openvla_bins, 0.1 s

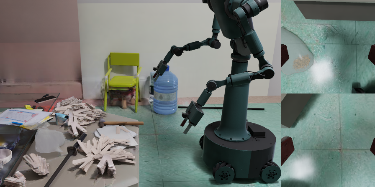R 112 -122 2515, -52 81 29, -2 -35 94, 86. L 242 192 1757, -49 83 26, -5 -33 94, 86. Base. Head 31 64. Camera 942, 0 -94 -34

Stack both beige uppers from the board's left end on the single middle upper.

128 128 128 128 128 128 255 128 128 128 128 128 128 255 132 129 127 128 128
